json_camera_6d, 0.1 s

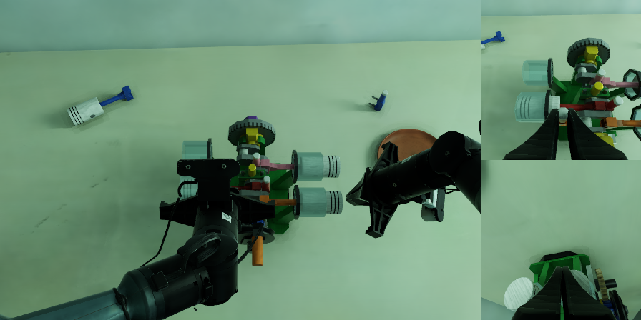R 201 67 781, -42 31 86, -30 84 -45, 0. L -33 47 709, -1 -33 94, 100 -1 0, 10. Camera 855, -1 -44 -90
{"right": {"position": [0.201, 0.067, 0.781], "rotation": [0.858, 0.445, 0.258, -0.301, 0.842, -0.448], "gripper": 0.000}, "left": {"position": [-0.033, 0.047, 0.709], "rotation": [-0.007, -0.943, -0.333, 1.000, -0.009, 0.004], "gripper": 0.010}}

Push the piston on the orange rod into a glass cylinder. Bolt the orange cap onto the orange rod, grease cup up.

{"right": {"position": [0.201, 0.069, 0.781], "rotation": [0.856, 0.450, 0.255, -0.299, 0.833, -0.466], "gripper": 0.000}, "left": {"position": [-0.033, 0.047, 0.709], "rotation": [-0.008, -0.943, -0.332, 1.000, -0.010, 0.006], "gripper": 0.000}}
